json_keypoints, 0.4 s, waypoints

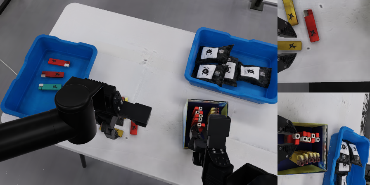R 433 -17 76, 69 17 -71, 25 -97 0, 23. L 366 236 38, -1 -12 -99, -100 2 0, 36. Camera 126 82 874, 42 14 -90, 31 -95 0
{"right": {"points": [350.7, -37.0, 160.5, 427.7, 4.1, 75.4, 438.2, -37.3, 75.6]}, "left": {"points": [366.4, 250.0, 156.9, 337.4, 236.1, 37.9, 393.7, 235.1, 37.6]}}

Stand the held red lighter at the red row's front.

{"right": {"points": [355.6, -33.7, 153.0, 434.1, 2.2, 68.1, 441.7, -28.7, 68.0]}, "left": {"points": [366.1, 247.6, 138.8, 336.5, 233.7, 19.8, 393.7, 232.6, 19.5]}}
